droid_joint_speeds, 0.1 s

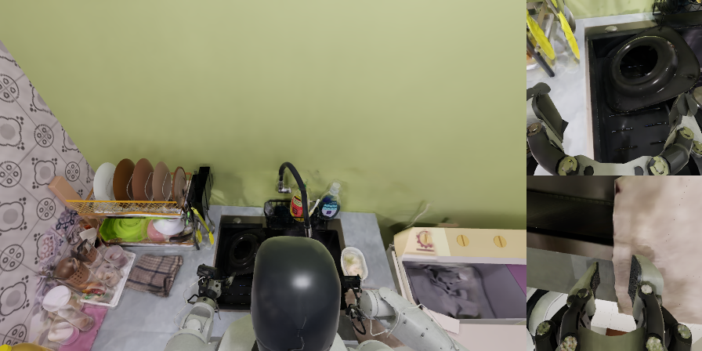R joints -148 -12 131 -141 -9 36 63, 225 -293 26, 15 13 -98, 11 -99 -11, 34. L joints 127 -79 -93 -137 80 -4 -16, 357 241 109, 96 -15 -25, -16 -99 -2, 120. Camera -89 30 1177, 67 3 -74, 3 -100 -2

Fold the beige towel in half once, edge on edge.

[0.01, 0.12, -0.06, 0.04, 0.10, 0.05, -0.05, 0.72, 0.00, 0.00, 0.00, 0.00, 0.00, 0.00, 0.00, 0.00]
